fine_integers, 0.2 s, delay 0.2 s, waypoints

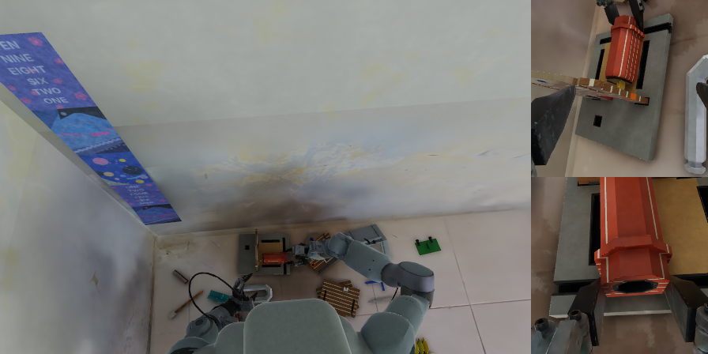R 361 -67 30, 4 70 -71, 100 -6 0, 44. L 246 77 144, 58 -59 -56, -76 -15 -63, 88. Camera 64 36 1572, 41 -3 -91, -8 -100 -1
36103,-6696,2972,-18222,-17167,-7483,4403,24642,7749,14411,-18539,20322,-14505,8829

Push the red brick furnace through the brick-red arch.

36189,-6159,3083,-18202,-17171,-7506,0,24551,7650,14375,-18555,20316,-14515,8821
